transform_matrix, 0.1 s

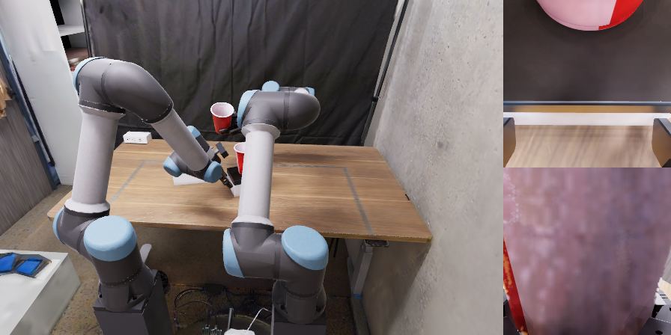R 693 77 241, -30 92 -23, 86 37 35, 68. L 531 25 51, 20 -47 -86, -92 -40 0, 85. Camera -541 -154 757, 86 6 -51, 7 -100 0
right matrix: -0.411 0.859 -0.304 0.693 0.090 0.370 0.925 0.077 0.907 0.353 -0.229 0.241; gripper: 0.068
left matrix: 0.346 -0.915 0.205 0.531 -0.786 -0.402 -0.469 0.025 0.512 0.002 -0.859 0.051; gripper: 0.085

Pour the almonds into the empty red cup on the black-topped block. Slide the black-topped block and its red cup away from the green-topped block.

right matrix: -0.496 0.827 -0.265 0.716 0.067 0.341 0.938 0.037 0.866 0.447 -0.224 0.240
left matrix: 0.342 -0.916 0.212 0.547 -0.778 -0.402 -0.483 -0.011 0.528 0.000 -0.850 0.048
